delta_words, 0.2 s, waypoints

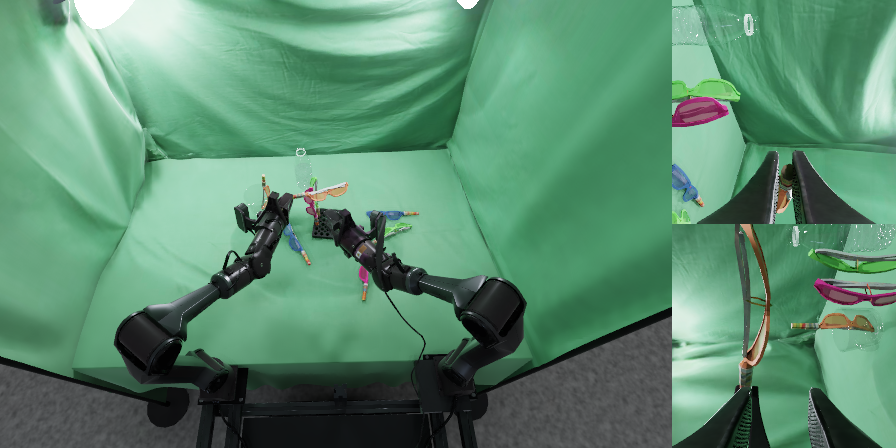R -27 793 510, -61 17 77, 7 98 -17, 28. L -139 765 553, 34 17 92, 10 -98 15, 9. Camera 1026, -1 85 53, 100 2 0

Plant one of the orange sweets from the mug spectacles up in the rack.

R right 0 open 1 L right 20 down 20 tipnear 1 ccw 2 tipright 5 close 9
